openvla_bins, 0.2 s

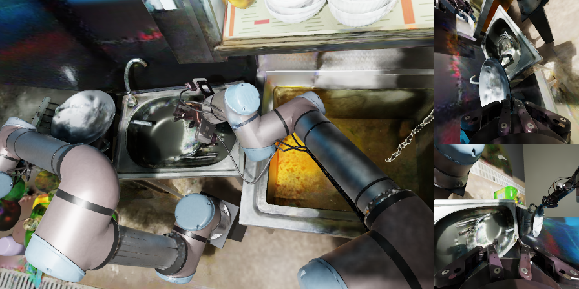R -104 -75 953, -55 10 83, -80 -36 -49, 50. L -541 -7 1054, 55 -32 77, -25 82 52, 6. Camera 1023, -22 -34 -91

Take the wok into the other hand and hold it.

120 127 131 128 127 127 147 137 125 127 133 135 145 1
